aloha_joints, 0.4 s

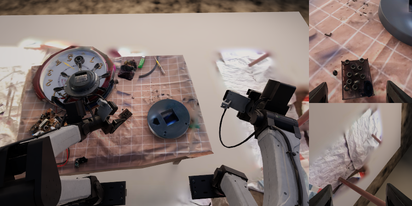R joints -26 57 42 -31 -1 -91, 268 -360 156, 63 -30 -72, 65 -31 69, 58. L joints 10 87 28 3 49 47, 303 152 44, 48 -68 -55, -80 -59 3, 64. Camera 0 -1 702, 47 -1 -88, -7 -100 -2
[0.168, 1.523, 0.489, 0.048, 0.850, 0.812, 0.65, -0.458, 1.002, 0.739, -0.541, -0.010, -1.580, 0.59]

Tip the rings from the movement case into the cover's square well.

[0.193, 1.495, 0.458, 0.105, 0.864, 0.793, 0.66, -0.524, 1.018, 0.776, -0.504, -0.044, -1.628, 0.59]
